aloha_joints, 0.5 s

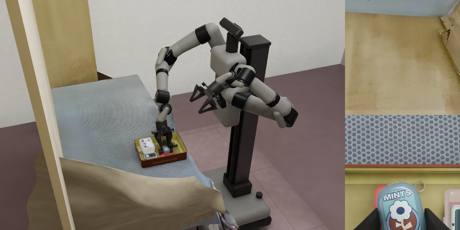R joints -59 12 -78 -90 41 43 -21, 389 153 69, 2 50 -87, 100 -5 -1, 31. L joints 52 71 126 -141 5 -66 -67, 279 261 358, 79 0 -62, -3 100 -4, 89. Camera 829 1504 1233, -28 -78 -56, -94 33 0
[0.913, 1.234, 2.204, -2.463, 0.089, -1.160, -1.174, 0.99, -1.030, 0.211, -1.356, -1.565, 0.721, 0.757, -0.362, 0.35]

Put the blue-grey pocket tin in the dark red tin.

[0.913, 1.234, 2.204, -2.463, 0.089, -1.160, -1.174, 0.99, -0.982, 0.181, -1.377, -1.506, 0.673, 0.720, -0.358, 0.52]
